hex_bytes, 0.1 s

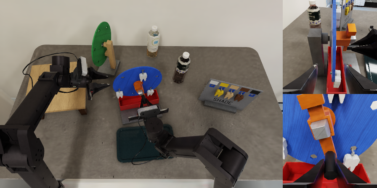R 23 736 387, -23 15 96, 97 -1 23, 16. L -135 647 428, 90 37 22, 24 0 -97, 38. Camera 873, 1 87 50, 100 -1 0

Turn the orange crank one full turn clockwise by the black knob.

7FC7C4803800800800EFD80080080080080080096D
